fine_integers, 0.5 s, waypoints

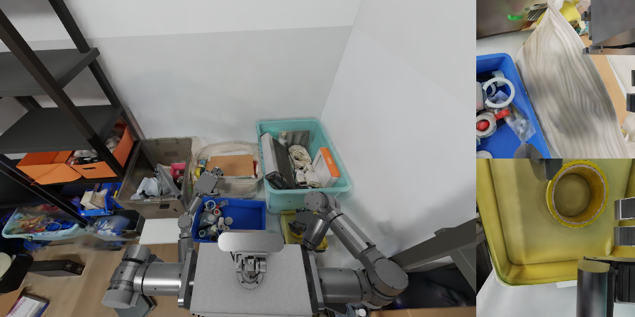R 340 -309 104, -12 -13 -98, -82 57 2, 73, tips -59 -52 145, -80 -136 145, -57 -155 143, -6 -90 64. L 520 191 242, 18 -15 -97, 98 5 18, 117, tips -61 52 145, -88 181 129, -68 210 124, -11 105 33. Camera -111 8 1214, 66 5 -75, 3 -100 -3
34021,-30900,10385,13783,-26388,908,7284,-5926,-5199,14495,-8040,-13563,14455,-5658,-15502,14256,-560,-9013,6406,52046,19128,24152,20117,20910,278,11739,-6067,5152,14536,-8816,18124,12895,-6792,20982,12353,-1107,10487,3253

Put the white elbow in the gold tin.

33815,-30972,13579,13697,-26429,1002,6036,-5931,-5936,14111,-7433,-12509,14086,-5049,-14376,13930,-562,-9009,6390,52038,19119,24170,20094,20927,303,12116,-6034,5259,14499,-8746,18008,12917,-6752,20917,12379,-1114,10487,3229
